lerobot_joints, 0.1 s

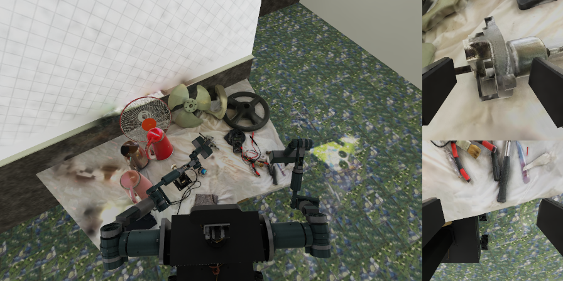R joints -69 74 101 -112 16 133 -3, 435 -415 244, 3 1 -100, -2 -100 -1, 80. L joints -124 -106 145 -34 16 24 -14, 705 11 69, 67 -35 -65, -70 -58 -41, 64. Camera -84 17 1506, 49 -2 -87, -5 -100 -1
{"right_j1.pos": -69.5, "right_j2.pos": 74.2, "right_j3.pos": 101.1, "right_j4.pos": -112.3, "right_j5.pos": 16.2, "right_j6.pos": 133.0, "right_j7.pos": -3.3, "right_grip.pos": 100, "left_j1.pos": -123.5, "left_j2.pos": -106.1, "left_j3.pos": 144.9, "left_j4.pos": -34.0, "left_j5.pos": 16.0, "left_j6.pos": 24.1, "left_j7.pos": -13.8, "left_grip.pos": 80}

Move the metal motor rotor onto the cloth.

{"right_j1.pos": -69.5, "right_j2.pos": 74.2, "right_j3.pos": 101.1, "right_j4.pos": -112.3, "right_j5.pos": 16.2, "right_j6.pos": 133.0, "right_j7.pos": -3.3, "right_grip.pos": 100, "left_j1.pos": -123.8, "left_j2.pos": -106.5, "left_j3.pos": 144.9, "left_j4.pos": -33.8, "left_j5.pos": 15.8, "left_j6.pos": 24.4, "left_j7.pos": -13.7, "left_grip.pos": 59}
